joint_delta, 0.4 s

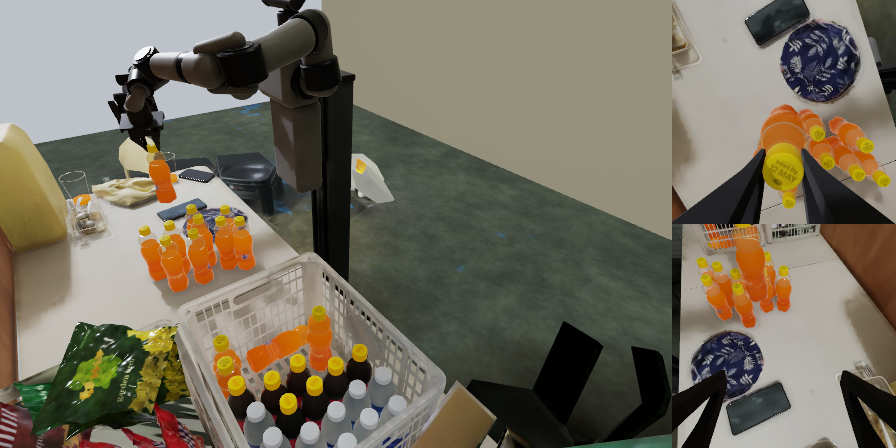R joints 36 78 61 -111 50 13 -90, 421 -353 353, 22 80 -56, 96 -27 0, 89. L joints -81 24 -70 -105 22 45 -64, 427 -96 355, -11 -27 -96, -93 36 0, 27. Torso joints 680. Base. Camera 571 1003 772, -47 -68 -56, -82 57 0

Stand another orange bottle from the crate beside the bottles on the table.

L560468459531467493552473 B500500500
